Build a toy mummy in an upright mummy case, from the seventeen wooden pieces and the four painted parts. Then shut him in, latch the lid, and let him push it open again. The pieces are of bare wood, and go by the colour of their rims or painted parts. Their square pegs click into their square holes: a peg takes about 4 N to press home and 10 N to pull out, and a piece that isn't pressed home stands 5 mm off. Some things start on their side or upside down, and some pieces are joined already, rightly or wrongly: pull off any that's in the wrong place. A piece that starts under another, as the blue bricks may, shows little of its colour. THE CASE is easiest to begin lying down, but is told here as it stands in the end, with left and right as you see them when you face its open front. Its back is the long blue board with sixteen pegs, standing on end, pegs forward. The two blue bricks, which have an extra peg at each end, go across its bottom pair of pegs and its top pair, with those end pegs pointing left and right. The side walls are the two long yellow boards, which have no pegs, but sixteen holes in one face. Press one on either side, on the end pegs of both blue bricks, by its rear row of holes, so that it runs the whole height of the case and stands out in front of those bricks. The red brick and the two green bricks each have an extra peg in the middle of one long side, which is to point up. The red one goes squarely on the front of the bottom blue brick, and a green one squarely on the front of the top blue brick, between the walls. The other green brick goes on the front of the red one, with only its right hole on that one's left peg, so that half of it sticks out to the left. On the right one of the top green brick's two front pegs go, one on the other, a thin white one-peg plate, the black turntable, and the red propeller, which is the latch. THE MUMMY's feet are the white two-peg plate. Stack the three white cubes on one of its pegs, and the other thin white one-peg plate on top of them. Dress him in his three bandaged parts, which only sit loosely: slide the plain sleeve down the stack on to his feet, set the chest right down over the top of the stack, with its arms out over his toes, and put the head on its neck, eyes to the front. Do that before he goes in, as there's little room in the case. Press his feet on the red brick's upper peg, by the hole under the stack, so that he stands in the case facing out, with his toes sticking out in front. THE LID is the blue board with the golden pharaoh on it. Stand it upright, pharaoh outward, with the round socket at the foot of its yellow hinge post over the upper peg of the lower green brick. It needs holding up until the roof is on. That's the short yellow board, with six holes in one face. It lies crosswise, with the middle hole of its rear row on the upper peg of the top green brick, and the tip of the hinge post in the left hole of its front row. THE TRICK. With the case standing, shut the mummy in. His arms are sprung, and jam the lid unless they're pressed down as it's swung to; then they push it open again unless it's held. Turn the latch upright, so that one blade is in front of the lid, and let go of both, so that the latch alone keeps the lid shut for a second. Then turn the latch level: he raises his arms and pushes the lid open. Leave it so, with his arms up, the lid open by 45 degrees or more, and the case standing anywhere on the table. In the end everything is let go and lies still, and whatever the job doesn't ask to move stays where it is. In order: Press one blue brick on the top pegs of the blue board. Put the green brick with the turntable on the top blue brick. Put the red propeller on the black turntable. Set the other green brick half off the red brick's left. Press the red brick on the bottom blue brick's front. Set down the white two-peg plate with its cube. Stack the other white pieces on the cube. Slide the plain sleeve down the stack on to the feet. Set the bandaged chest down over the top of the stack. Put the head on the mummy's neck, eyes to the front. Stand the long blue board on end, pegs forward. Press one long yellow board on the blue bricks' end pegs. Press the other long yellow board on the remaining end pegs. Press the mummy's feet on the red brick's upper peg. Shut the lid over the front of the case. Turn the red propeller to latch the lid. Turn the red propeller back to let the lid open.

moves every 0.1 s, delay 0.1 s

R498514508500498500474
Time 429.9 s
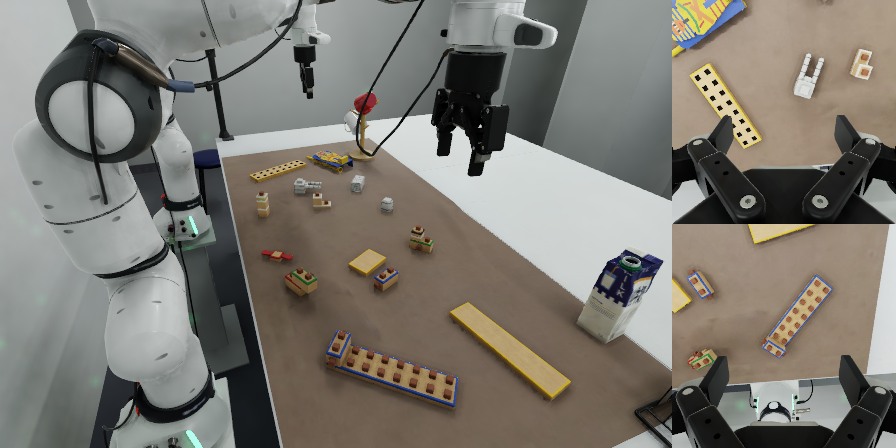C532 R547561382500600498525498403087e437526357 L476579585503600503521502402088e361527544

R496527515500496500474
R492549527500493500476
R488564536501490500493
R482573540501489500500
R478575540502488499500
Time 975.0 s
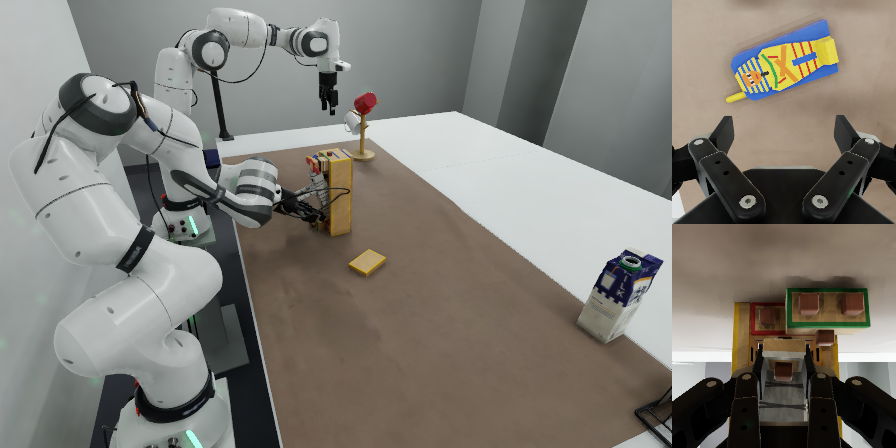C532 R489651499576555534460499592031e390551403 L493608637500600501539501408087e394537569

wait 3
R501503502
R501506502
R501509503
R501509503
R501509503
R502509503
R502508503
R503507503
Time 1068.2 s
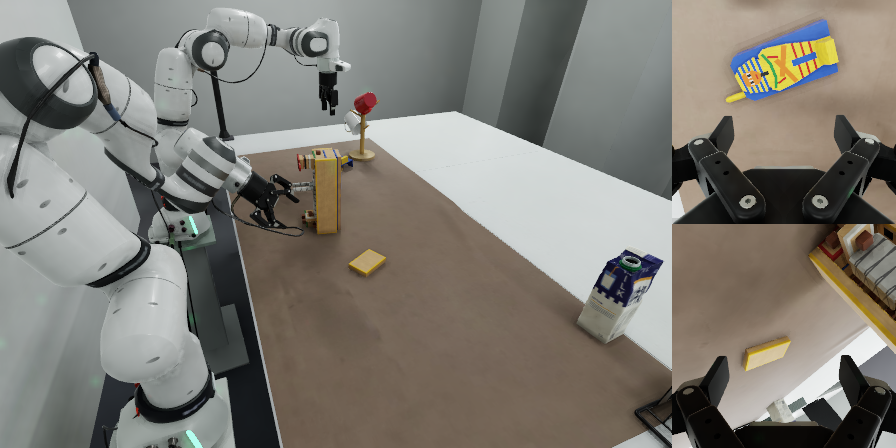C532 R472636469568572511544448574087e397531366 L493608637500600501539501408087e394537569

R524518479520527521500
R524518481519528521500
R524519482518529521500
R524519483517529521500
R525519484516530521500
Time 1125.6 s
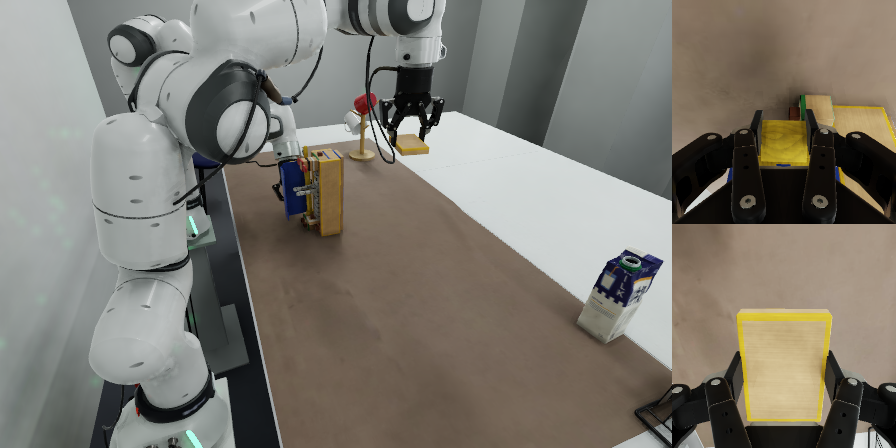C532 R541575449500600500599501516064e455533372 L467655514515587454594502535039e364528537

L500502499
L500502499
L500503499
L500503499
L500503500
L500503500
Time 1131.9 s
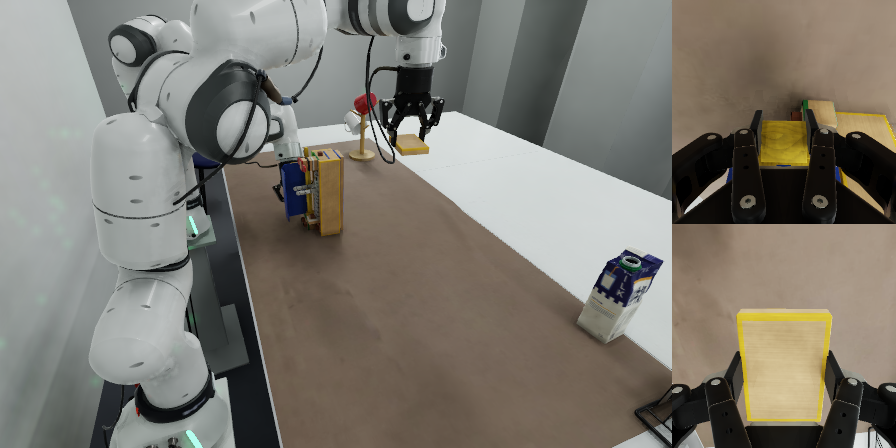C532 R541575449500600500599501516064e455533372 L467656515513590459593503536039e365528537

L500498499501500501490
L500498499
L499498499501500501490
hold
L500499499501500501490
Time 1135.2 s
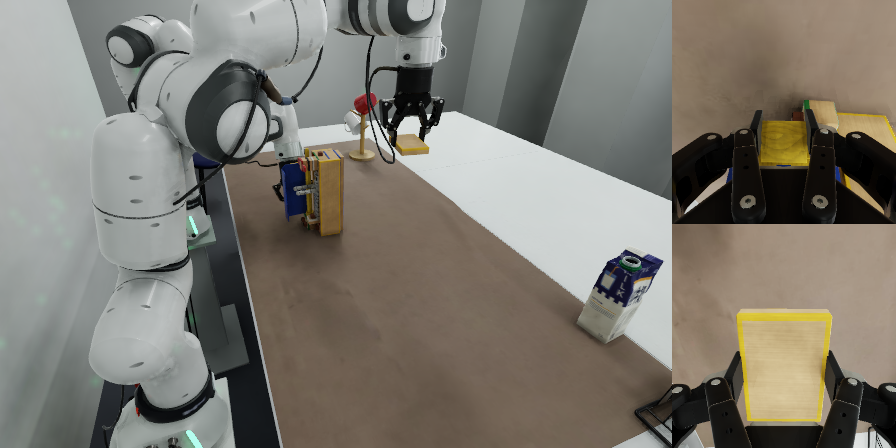C532 R541575449500600500599501516064e455533372 L467656515511592463593503536039e364528536

L501508500
L502504500
L500500500500500500490
hold
hold
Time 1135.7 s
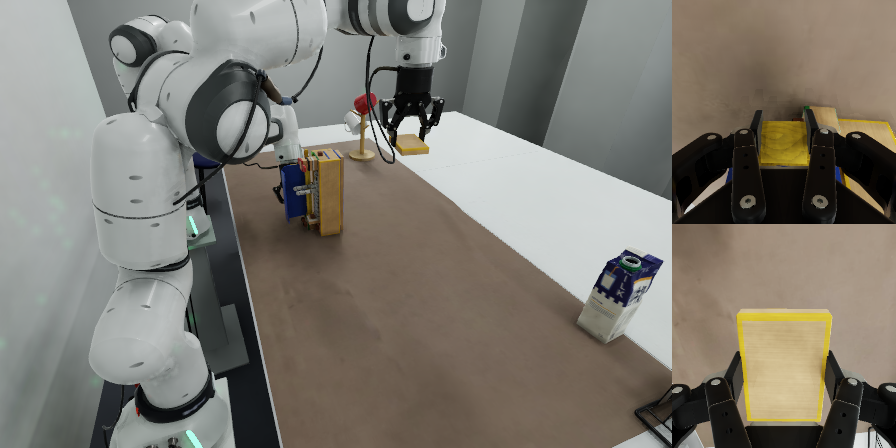C532 R541575449500600500599501516064e454533372 L467658515511592463593503536039e365528536

hold
R488503512
R475505523500499500490 L500499500502500500490
R456510541500498500490
R441515553500498500490 L500499500503500501490
R433518559500498499490
R430520559500499499490
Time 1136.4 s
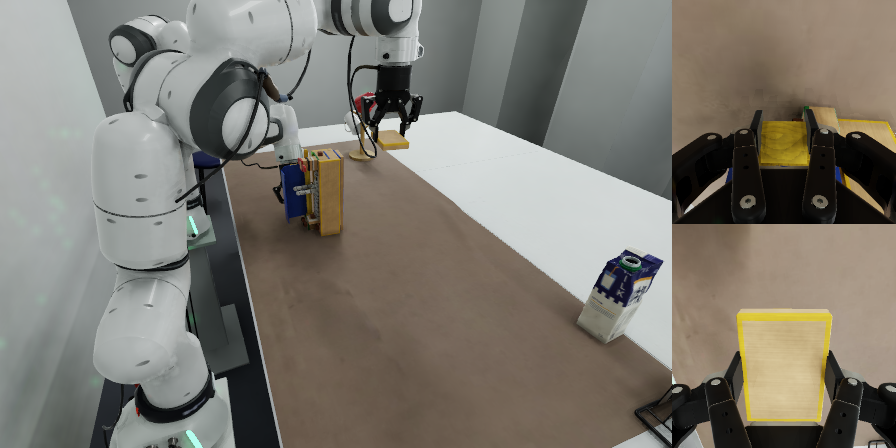C532 R526577465499600500598501522064e452533375 L467658515511593464594503535039e365528536

R431520557500499499490
R434519555500499499490
R436520555500499498490
R439521557500499498490
R443525557499498500490
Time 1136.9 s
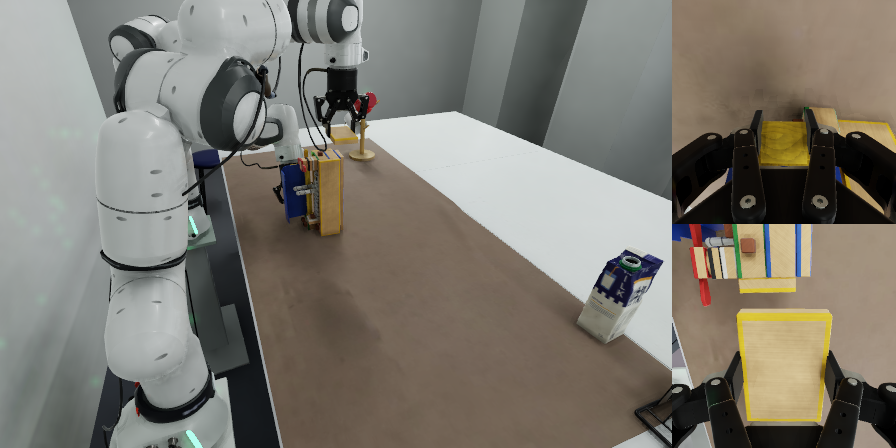C532 R497582488498600501596502527064e449534382 L467658515510593465593503536039e365528536

R446528556498498503490
R467529541497500508490
R486531525496501512490
R502522511497502510490
R508512505498503506490
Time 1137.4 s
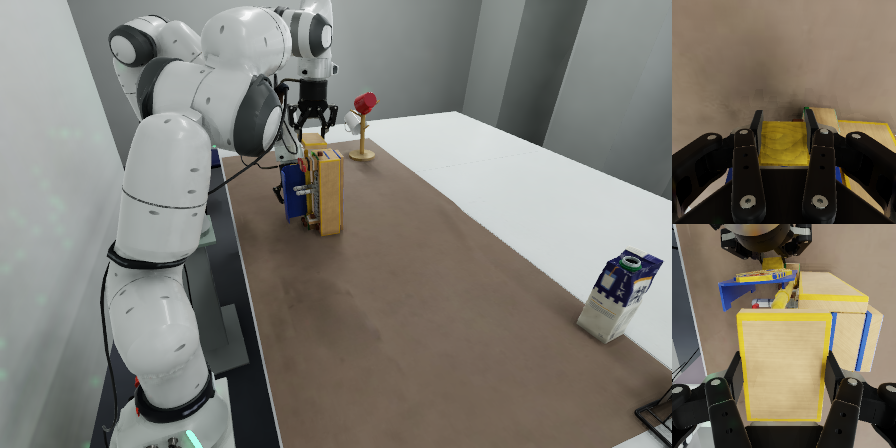C532 R483593502490599497595511530064e453539391 L467658515510593465593503536039e365528536

R504503503499502503490
R500497500
R498496499
R497497499
R497499500
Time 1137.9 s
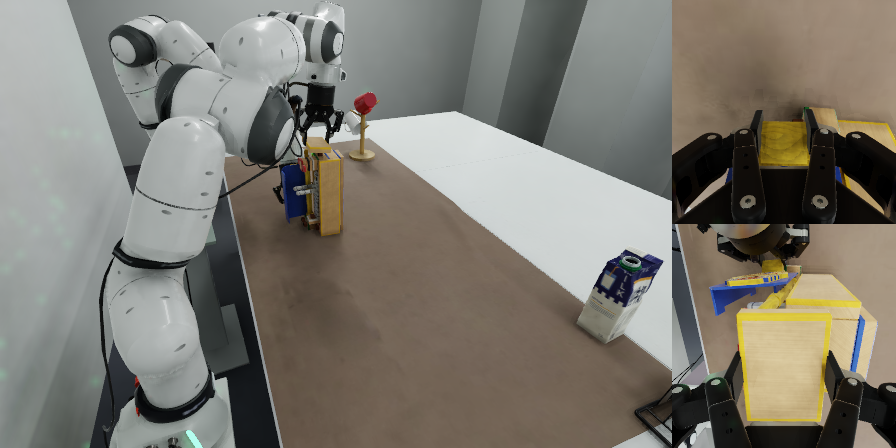C532 R484594502487599497595514529064e456542393 L467658515510593465593503536039e365528536

hold
hold
hold
R502501499
R502501499
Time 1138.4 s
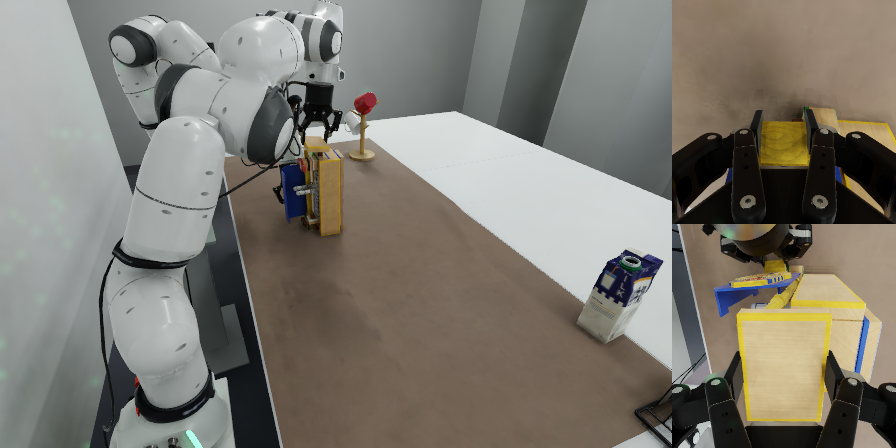C532 R483593503487599496595514528064e456542393 L467658515510593465593503536039e365528536

R502501499
R502501499
R502501499
R502501499
R502501499
R502501499
hold
L500497500
L500497500
L500496500
L500496500
L500496500501500500490
L500496500
L500496500502500500490
L500497500
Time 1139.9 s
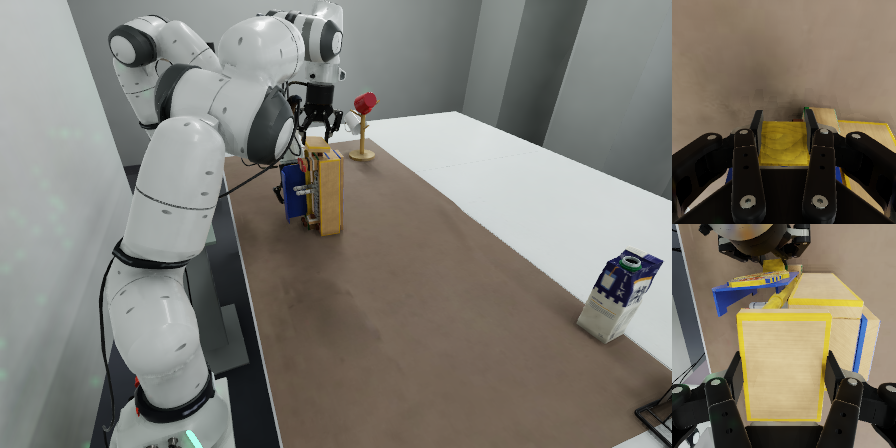C532 R484593502487599496595514528064e456542393 L467658515510594466593503536039e365528536

L500497500502500500490
L500497501
L500498501
L500498502
L500498502
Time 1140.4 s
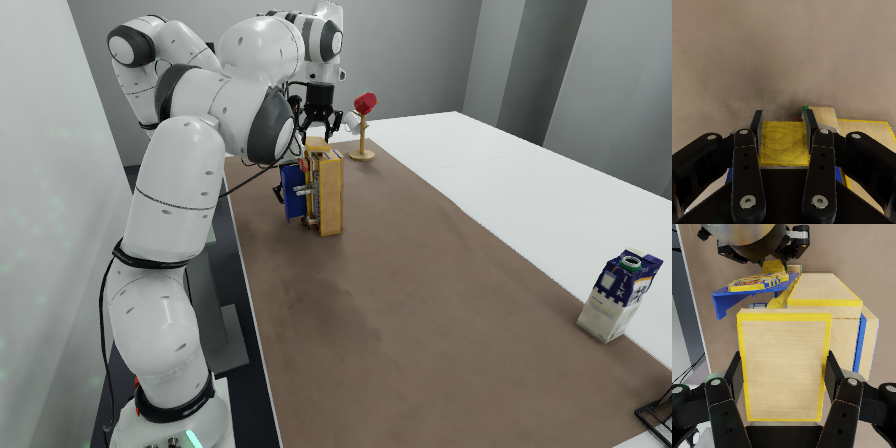C532 R484593502487599496595514528064e456542393 L467657515510594468593503536039e365528535

L500499502
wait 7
R499504499
R498507498500498499490
R498509498
R497508497500497499490 L500501501
R498505497500497499490
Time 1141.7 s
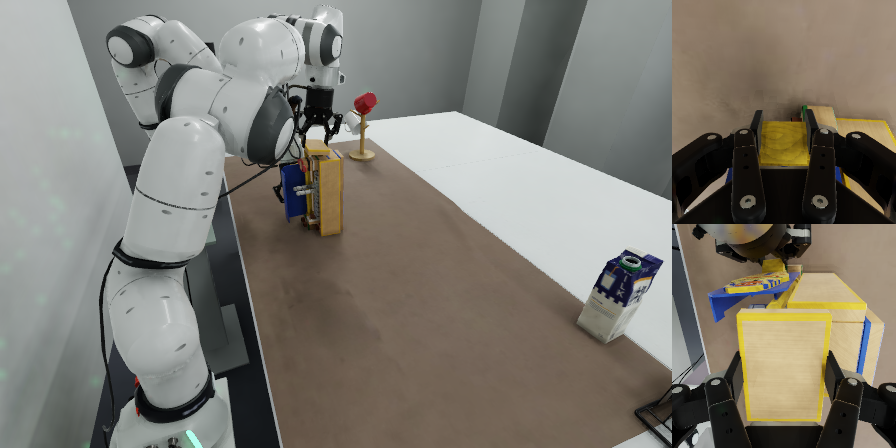C532 R484596502487599495595514528064e456542393 L467657515510594468593502536039e364528535

R499502497
R500503497
R500506497
R499507496
R498505497
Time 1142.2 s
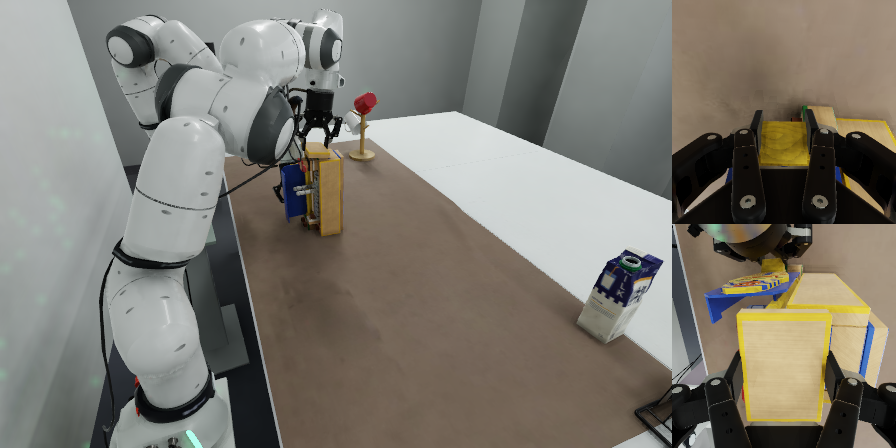C532 R484598502487599495595514529064e456542393 L467657515510594468593502536039e364528535

R498502497
R498502497
R498502497
R498502497
R498502497
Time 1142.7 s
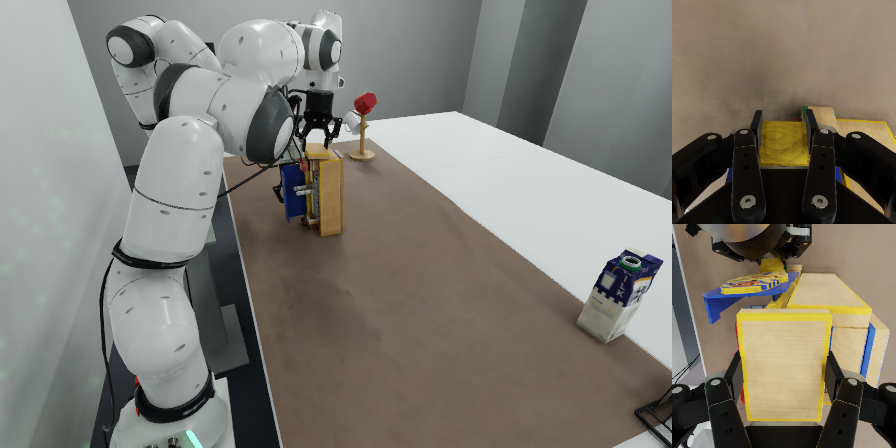C532 R484598502488599496595513530064e456542392 L467657515510594468593502536039e364528535

R498502497
R498502497
R498502497
R499502497
R499502497
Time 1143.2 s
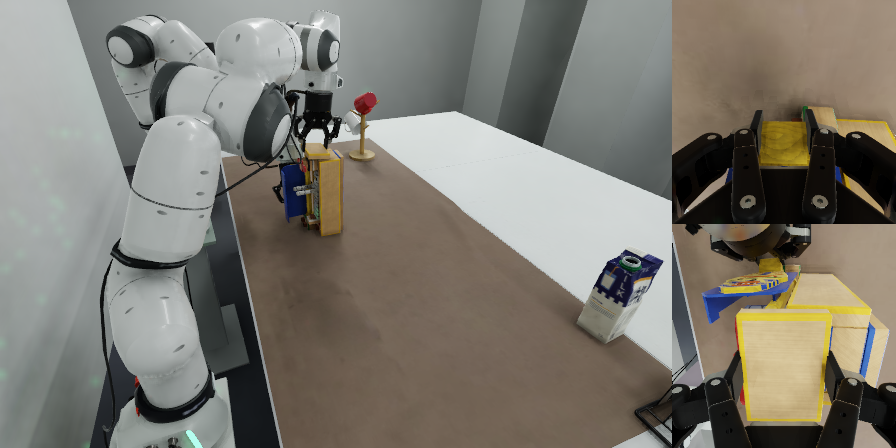C532 R484598502489599496594512531064e455541392 L467657515510594468593503536039e364528535

R499502498
R500501499500500500490 L501501500
L501502500
R500502499500500498490 L501502500501500500490
R500502499501500497490
R500503499501500496490 L501501500502500501490
R500503499501500495490
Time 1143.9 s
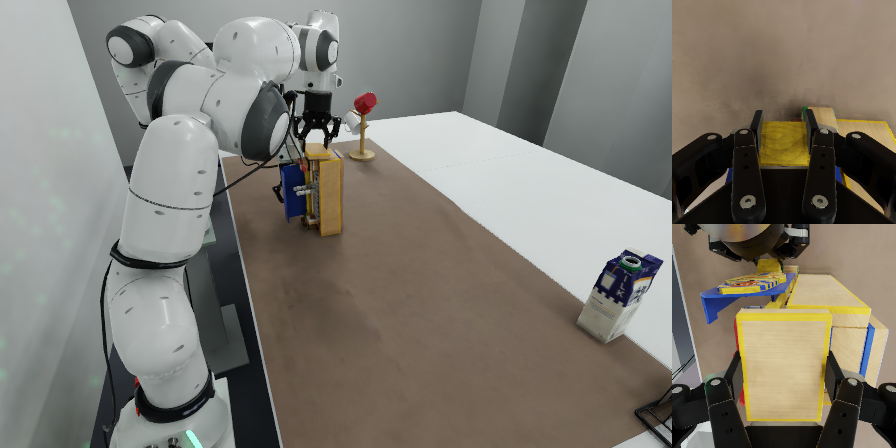C532 R484599502490599497594510531064e454540391 L466657515510594468593502536039e364528535

R500504499501500495490
R500504499501500495490 L501501499499500500490
R500504499501501495490 L502502499
R500504499500501495490 L502502499497500499490
R501503499500501495490 L502502499
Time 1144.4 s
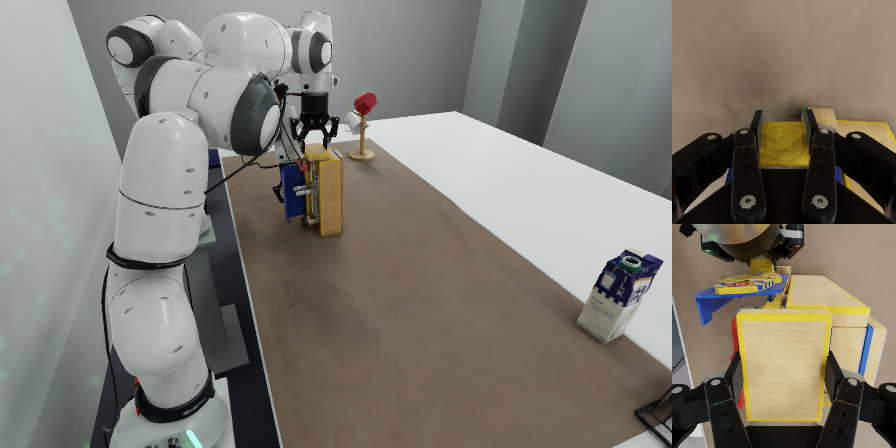C532 R483599502496600499595504532064e451538388 L466657515509595470593503536039e364528535

R501503500500501496490 L502501499498500499490
R501503500500502497490 L502501499
R501503500 L502501499499500500490
R501502500 L502501499
R501502500 L502501499
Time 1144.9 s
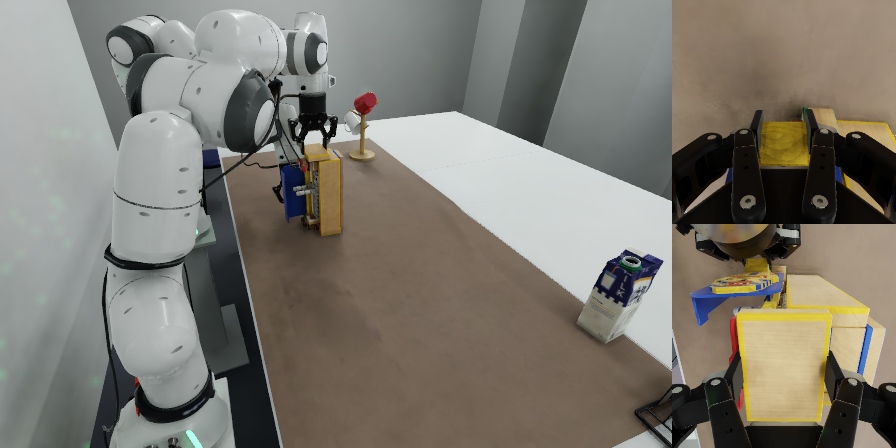C532 R483599502499600500594501533064e450536387 L466657515509595469593503536039e364528535

R501502500
R501502500
R501502500
R501502500
R501502500
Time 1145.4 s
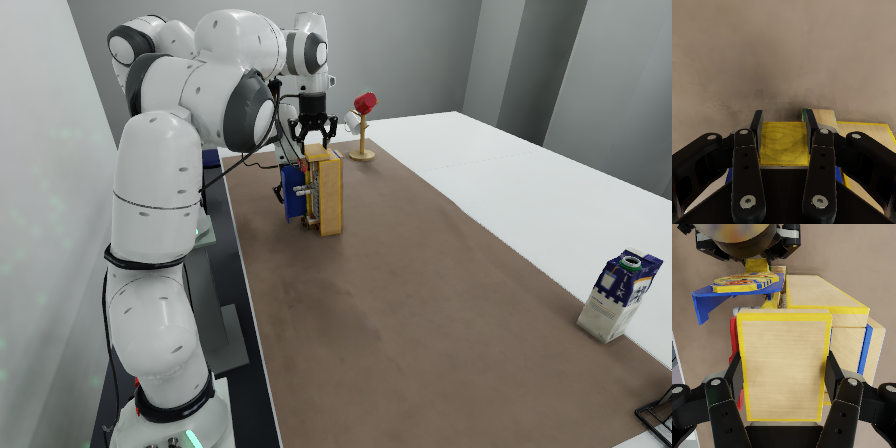C532 R483599502499600501594501533064e450536387 L466658515509595469593503536039e365528535

R501502500
R501506500 L501499498
R501510500498503500490 L500499497
R500513500498503500490 L500499497
R499516499498503500490 L500499497
R499518499497503500490 L500499498
R499520499497503501490 L500499498
R499520499497505499490 L500499498
R499521499498507497490 L500499498
R499520499499507499490 L500499498
R499515499501506502490 L500499498
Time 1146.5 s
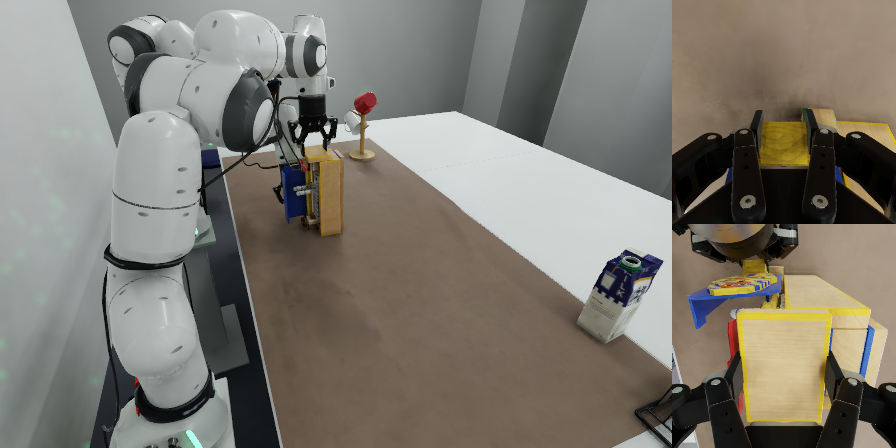C532 R483601502501600501595499531064e449536387 L467658515509595469593503536039e365528536

R499515499499503504490 L500499498
R499514498497501507490 L500499498
R499515498495499506490 L499499498
R499515498492498505490 L499499498
R499515498492498503490 L499499498
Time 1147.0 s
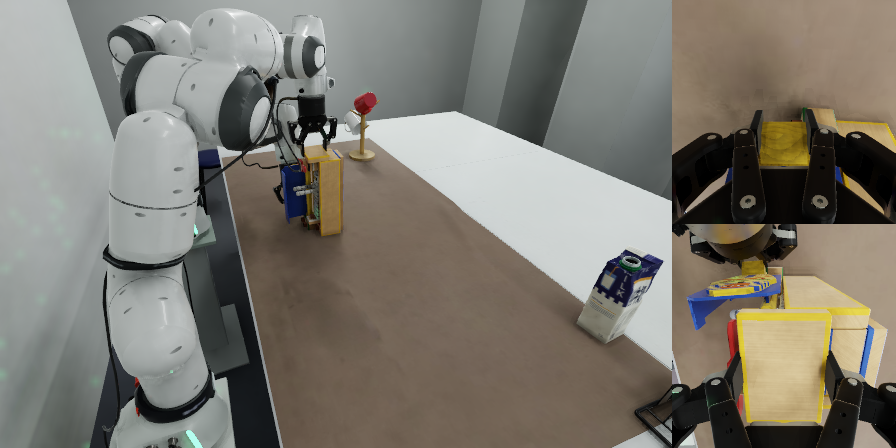C532 R483601502501600502595499531064e448536386 L467658515509595469593503536039e365528535

R499516500493499500490 L499499498
R500514500496501501490 L499499498
R500512501498502502490
R500507501499503502490
R501502502499503502490
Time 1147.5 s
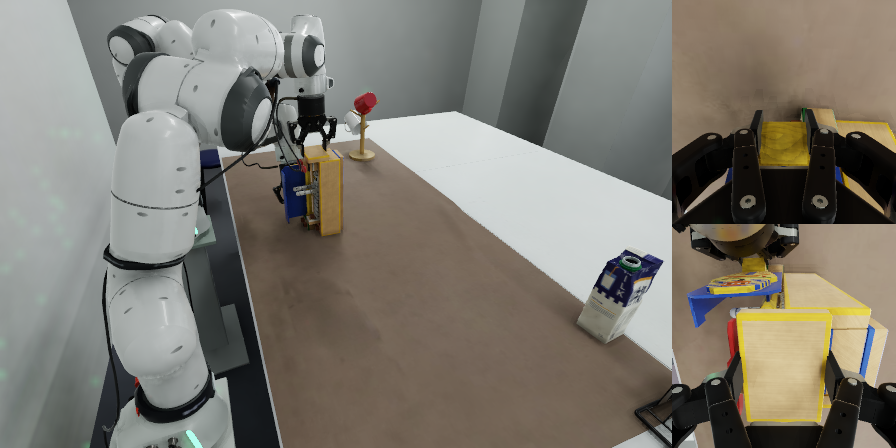C532 R483601502501600500595499532064e449536387 L467658515509595469593503536039e365528535

R501500502499503502490
R501499502499503502490
R501499502499503502490
R501499502499503502490
R501499502499503502490
R501499502499503502490
R501499502499503502490
R501499502499503502490
R501499502499503502490
R501499502499503502490
R501499502499503502523
R501499502499503502523
R501499502499503502523
R501498503500503501516
R501496506
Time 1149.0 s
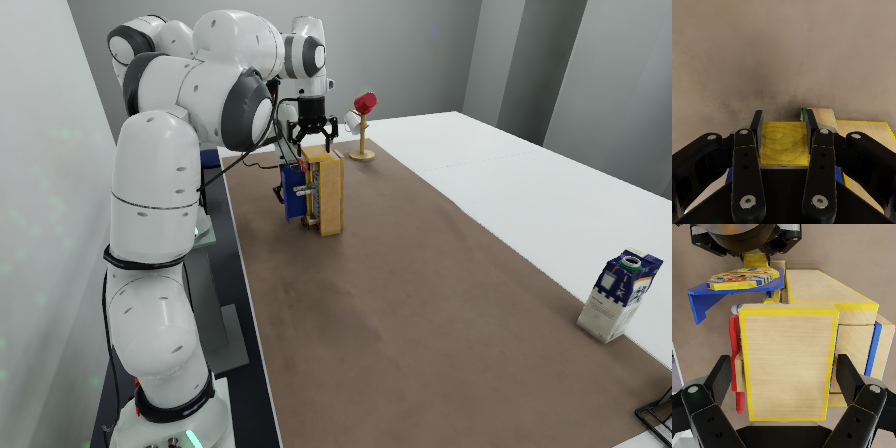C532 R484602500501600498595500532086e449536387 L467658515509595469593503536039e365528535

R500495507
R499495507
R499495507
R499497506
R499499504
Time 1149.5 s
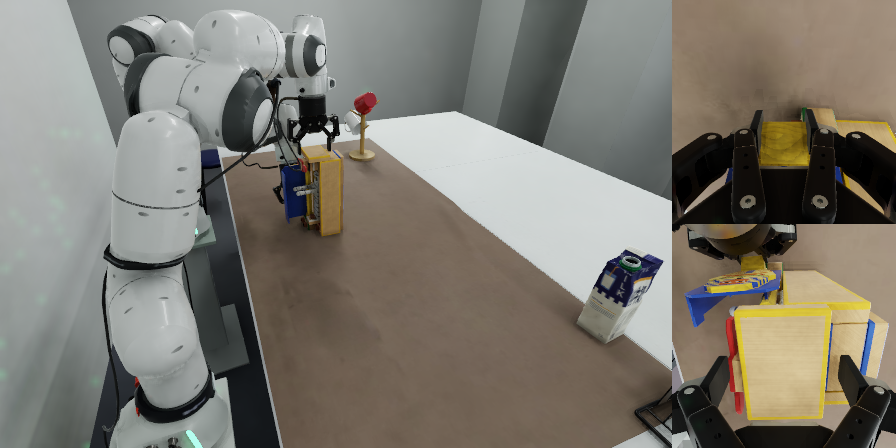C532 R484601502501600500595499530086e449536387 L467658515509595469593503536039e365528535

R499500502
hold
R499484498500498500500
R499468496500497499500
R499458497501497498500
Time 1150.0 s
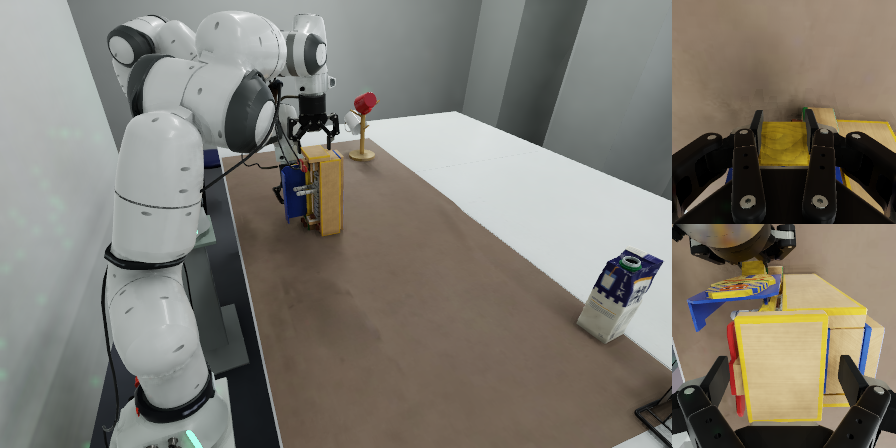C532 R484599502500600500596500530086e450537388 L467658514509595469593503536039e365528535

R499454498501497498500
R499468498500497499500
R501482497500497499500
R502494498500497499500
R503500499500497499500
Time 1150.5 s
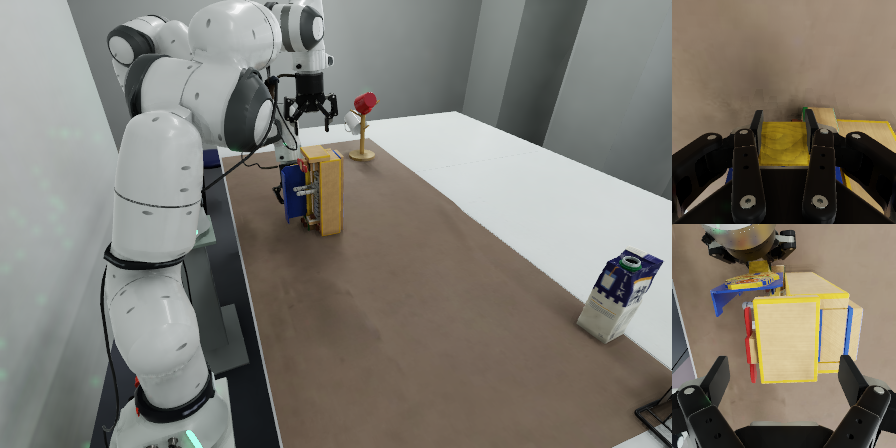C532 R483586502501600501596499529086e449537389 L467658514509595469593503536039e365528535

R503501499500497499500
R503501499500497499500
R502500499500497499500
R502500499
R502500499
R502500499
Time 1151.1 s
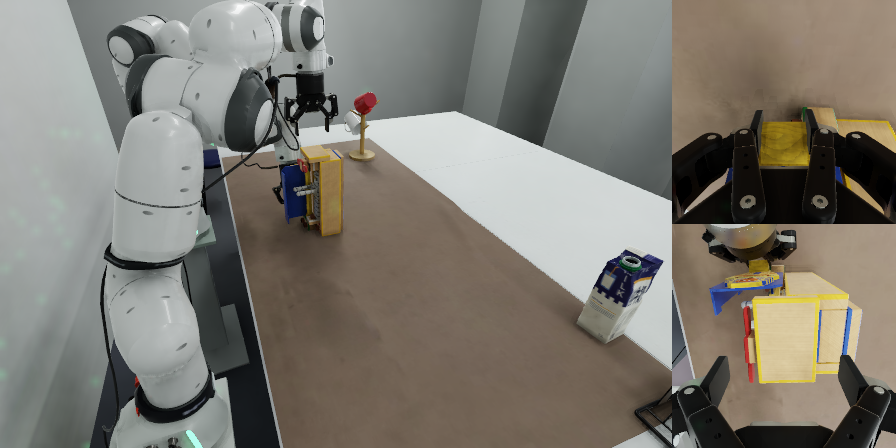C532 R483587502501600500595499532086e449537389 L467657514509595469593503536039e365528535

hold
hold
hold
hold
hold
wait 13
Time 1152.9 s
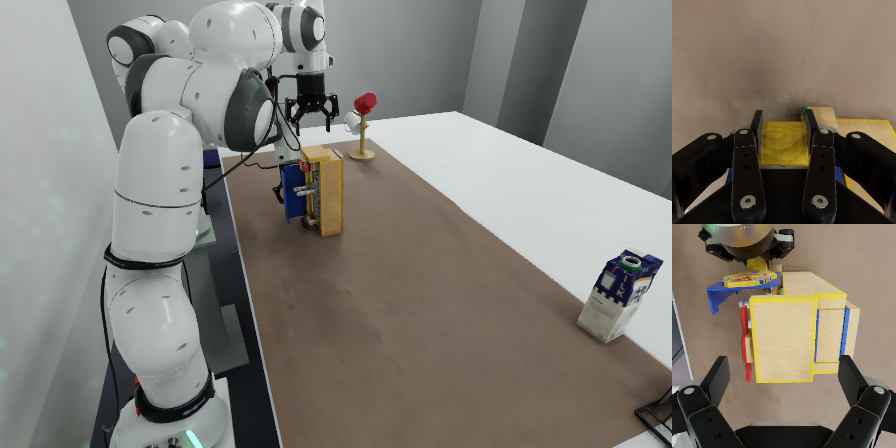C532 R483587502501600500595499532086e449537389 L466657514509595469593503536039e365528535

hold
hold
hold
hold
L500500502500500500521
L500500502500500500521
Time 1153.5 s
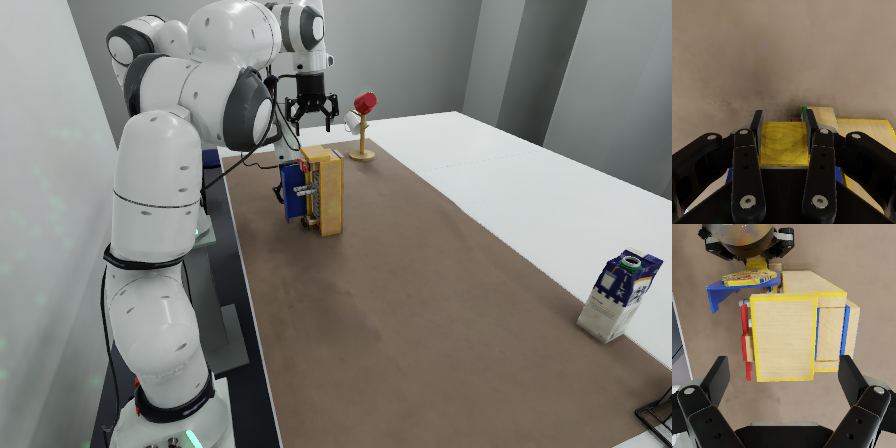C532 R483587502502600500595498532086e449537388 L466657514509595469593503536039e365528535

L500500501500500500521
L500501501500500500514
L499502499
L498504499
L498504499
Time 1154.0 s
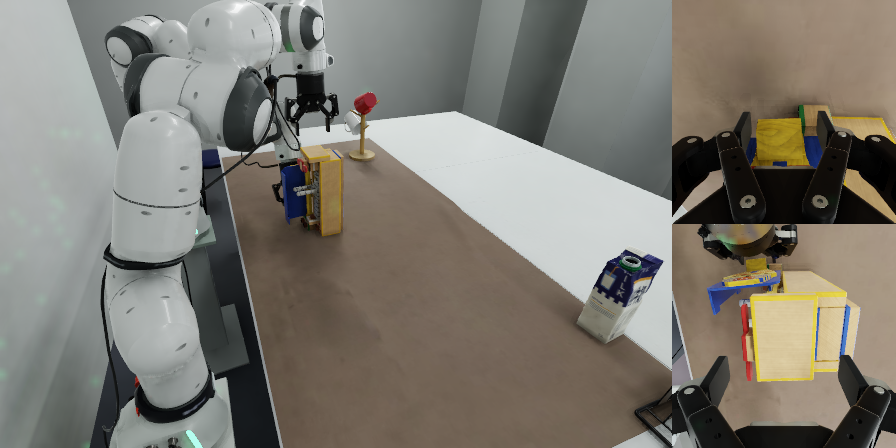C532 R483587502502600500595498532086e449536388 L467656515510595469593502536060e364528535

L498504499
L498504499
L499503499
L500503499
L501502499
L499494504
L496487509
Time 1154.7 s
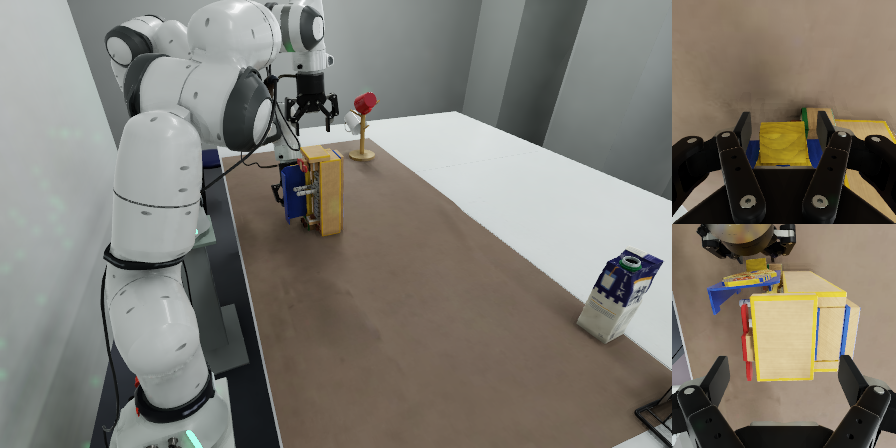C532 R483587502502600500595498532086e449536388 L466657515509595469593503536060e363528535

L491477521
L488467531
L487467533501501498500
L486471530502502497500
L488481521503502497500
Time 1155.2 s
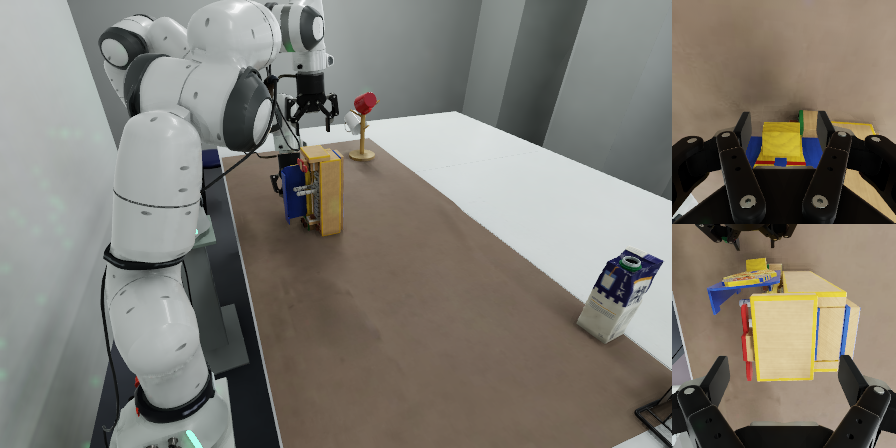C532 R483587502502600500595498532086e449536388 L464649522508594466592506538060e358528533

L490490513504502498500
L493495508503502498500
L495498506503503499500
L496498505503503499500
L496498505503503499500
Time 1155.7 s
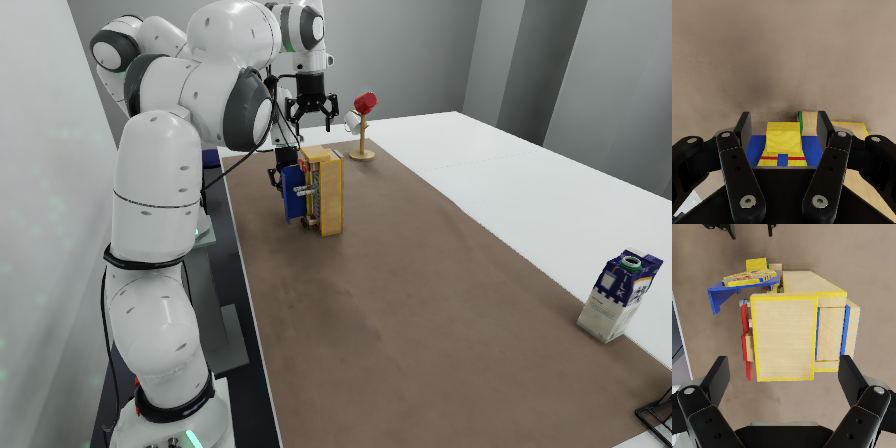C532 R483587502502600500595498532086e449536388 L462647524509594467592504538060e353529531

L496498505503502499500
L496498505
L497498504
L498499503
hold
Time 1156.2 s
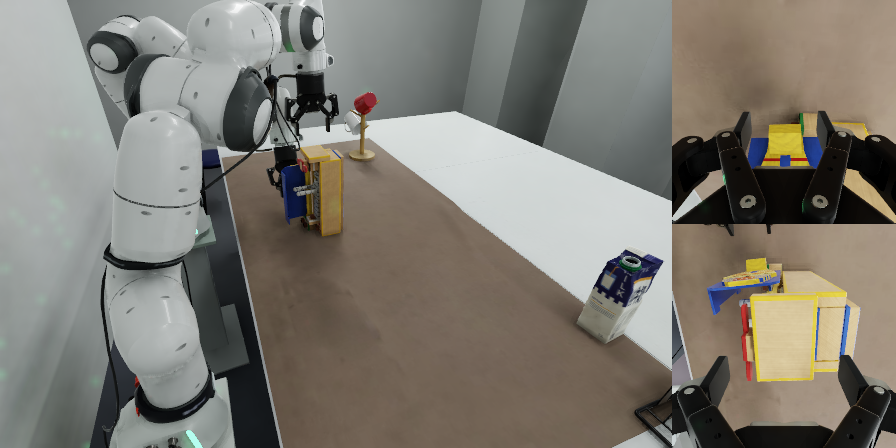C532 R483587502502600500595498532086e449537388 L461647526510595469593502536060e351529530

hold
hold
hold
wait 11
R500501498504505502460 L500500499499505497460
R500503495508509503460 L500499500500511494460
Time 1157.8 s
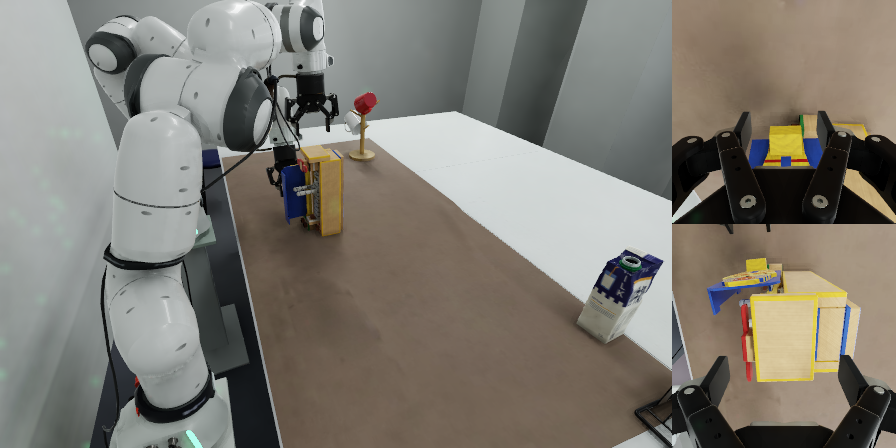C532 R483587502501600501595498532085e448536387 L461647526510595469593502536059e350529530

R500504487514517507460 L498497500500519488460
R500503477516523508460 L497496500500524484460
R500500469517527509460 L496494500500526481473
R500499464517529509460 L495492499499527479483
R500499463517529510472 L494490498500527477500
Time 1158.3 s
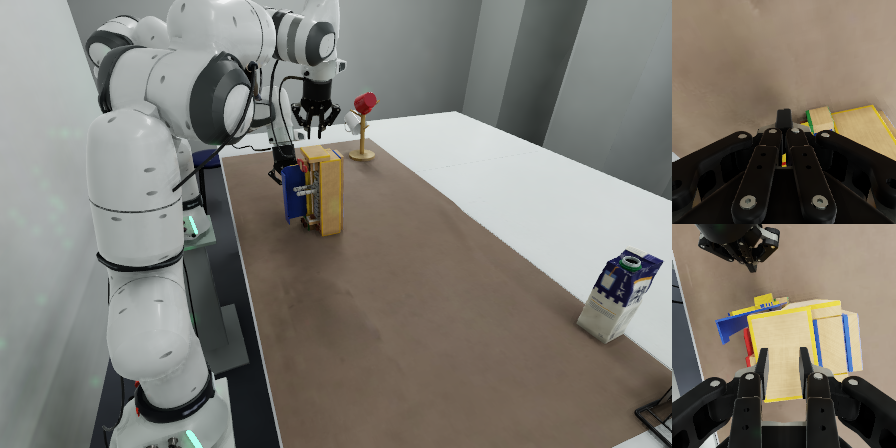C532 R483587502487596525599510511012e440531378 L461647527513593467599488506000e349529532

R502499463517529511488 L494489499500527477500
R503498464517527513500 L494488499500527477500
R503497466517526515500 L494488499500527477500
R503496468517524517500 L494488498500526476500
R502495470517523518500 L495489496499526476500
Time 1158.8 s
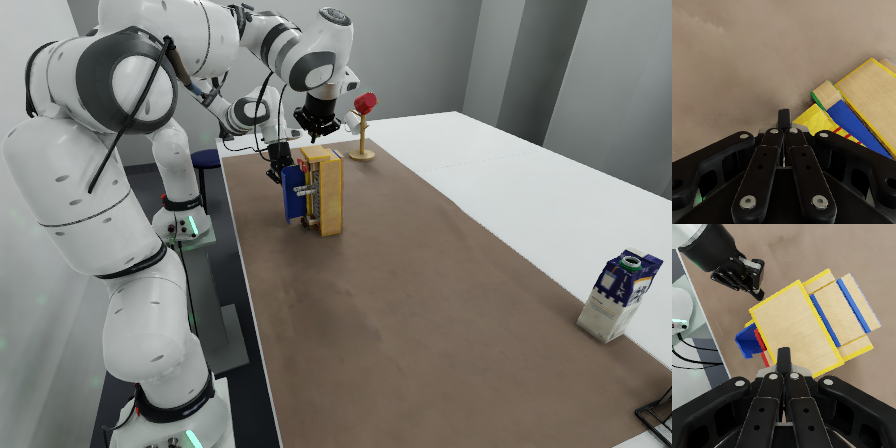C532 R484587494481586548594530485000e424526368 L459645528520590461591468472000e345529534

R501495471517522520500 L496491492500526477500
R499494472517521521500 L497492489500527477500
R498494473517519522500 L499493485500527477500
R496494475517518523500 L500494484499527477500
R495495476517516525500 L501496483499526477500
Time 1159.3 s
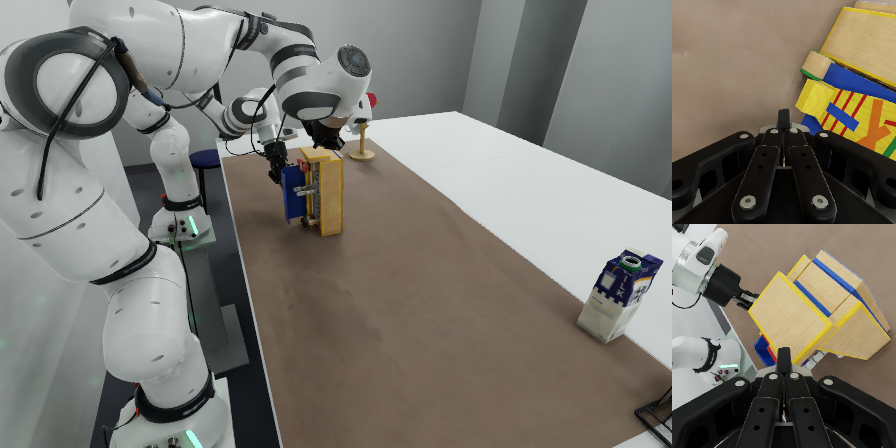C532 R486588486474567570575559471000e415526362 L458644525525584452563449442000e342529538

R493496476517515527500 L501497483499526478500
R492500476517513528500 L501498485499522482500
R492504476517511529500 L502499487498518485500
R492514477517509529500 L503499490497510490500
R493523478517508530500 L504500492497505494500e505499501
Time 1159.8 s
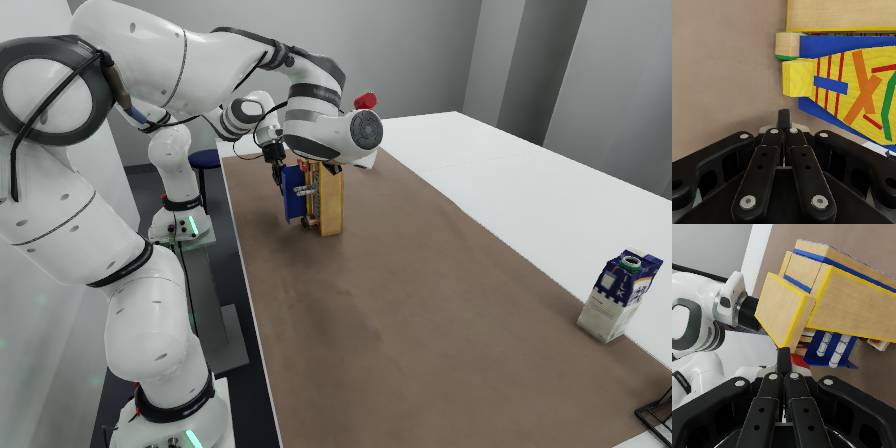C532 R487592479470542586543586473000e415526358 L457643521526579445530439426000e341529541

R494542481516506528500 L504500494497502496500e504499499
R497558485516505527500 L504499495497500497500
R495564504513503522500 L505499496497499498500
R493564522512502518500 L505499496497499498500
R486542550508501512500 L504500497
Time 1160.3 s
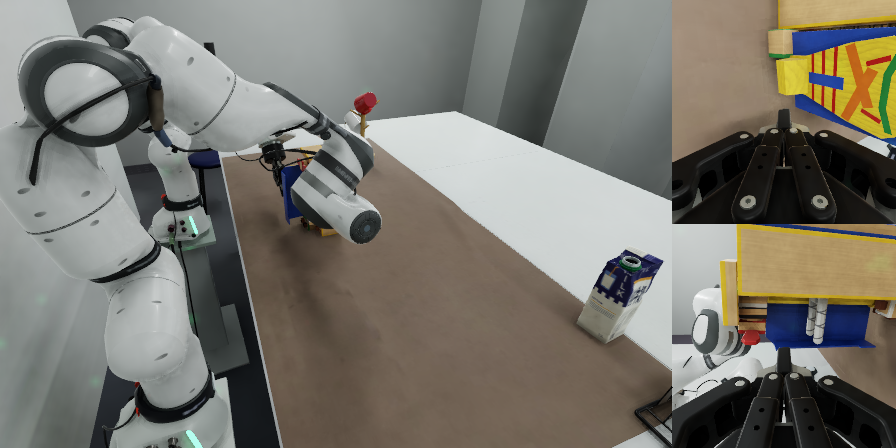C532 R484613472468517593510598486000e426526361 L457643520527578443526438426000e342529541

R480521571506500507500 L503500498
R481502572504499502500 L502500499
R485492565
R494489542
R502490523
